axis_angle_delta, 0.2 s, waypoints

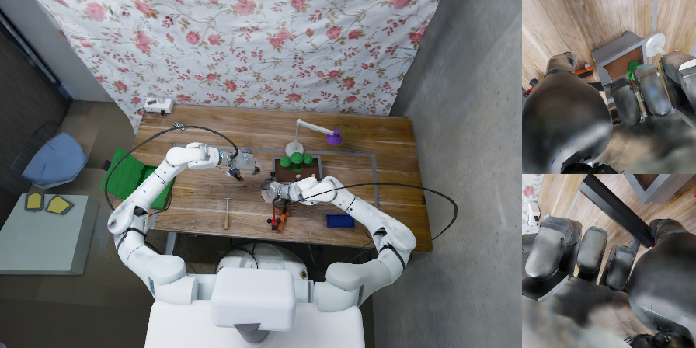R 474 -45 135, 39 -7 -92, -4 -100 6, 18, tips 32 -144 243, 32 -172 242, 29 -143 144, 51 -139 138, 63 -148 117. L 510 66 212, 12 4 -99, 51 -86 3, 38, tips -47 145 230, -44 193 230, -14 157 133, 6 159 130, 24 168 117. Camera -83 -30 1392, 45 3 -89, 4 -100 -1

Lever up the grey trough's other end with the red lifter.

right position: 0.5 -2.9 0.3; rotation: -0.24 0.09 -0.97 6.0; gripper: 0.0; index: 0.0 0.0 0.0; little: 0.0 0.0 0.0
left position: 0.0 0.0 0.0; rotation: 0.74 -0.48 0.47 0.1; gripper: 4.1; thumb: 0.0 0.0 0.0; index: 0.0 0.0 0.0
